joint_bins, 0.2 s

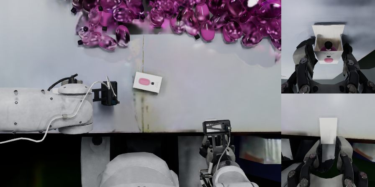R joints -148 -54 74 -139 -78 35 43, 93 -212 11, 36 2 -93, 7 -100 0, 31. L joints 3 -56 39 -116 31 4 -70, 224 212 14, 0 26 -97, -100 0 0, 56. Camera 328 -5 863, -12 1 -99, -1 -100 -1

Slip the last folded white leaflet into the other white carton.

139 127 128 128 128 127 140 60 128 128 128 128 128 128 128 140
